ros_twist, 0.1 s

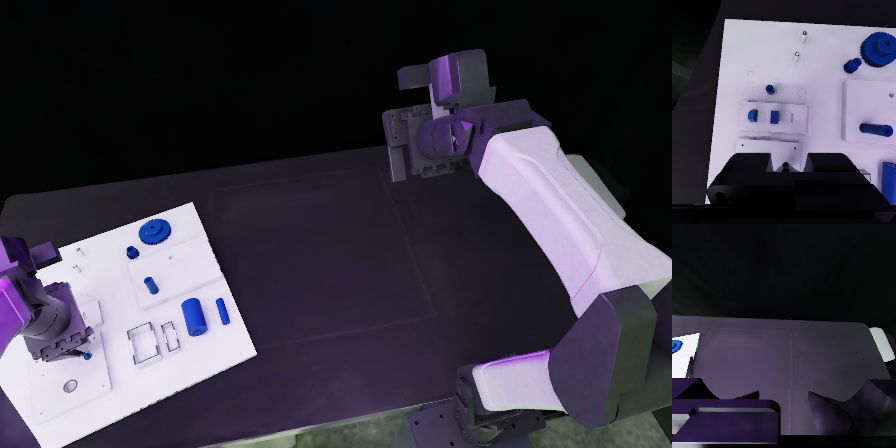R 336 -249 222, 74 1 -67, 0 -100 -1, 73. L 251 328 41, 37 11 -92, 28 -96 0, 9. Camera -131 8 719, 61 -16 -78, -25 -97 0

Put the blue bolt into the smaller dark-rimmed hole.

right_twist: {linear: {x: 0.000, y: 0.000, z: 0.000}, angular: {x: 0.00, y: 0.00, z: 0.00}}
right_gripper: {position: 0.073}
left_twist: {linear: {x: 0.000, y: 0.000, z: 0.000}, angular: {x: 0.00, y: 0.00, z: 0.00}}
left_gripper: {position: 0.000}
